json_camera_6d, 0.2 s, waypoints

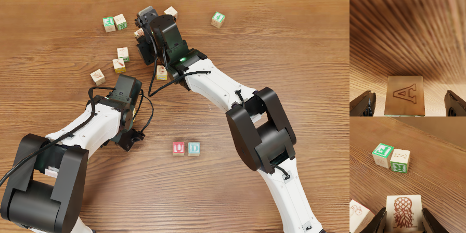R -87 -222 946, -51 -46 73, 80 -56 21, 30. L -209 19 912, -47 4 88, -49 82 -30, 59. Camera 892, 1 -33 -94
{"right": {"position": [-0.087, -0.222, 0.946], "rotation": [-0.312, -0.692, -0.650, 0.804, -0.557, 0.207], "gripper": 0.030}, "left": {"position": [-0.209, 0.019, 0.912], "rotation": [0.735, 0.573, 0.362, -0.490, 0.818, -0.301], "gripper": 0.059}}

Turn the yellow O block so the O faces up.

{"right": {"position": [-0.060, -0.204, 0.913], "rotation": [-0.333, -0.748, -0.574, 0.829, -0.523, 0.200], "gripper": 0.000}, "left": {"position": [-0.209, 0.019, 0.912], "rotation": [0.735, 0.573, 0.362, -0.490, 0.818, -0.301], "gripper": 0.060}}
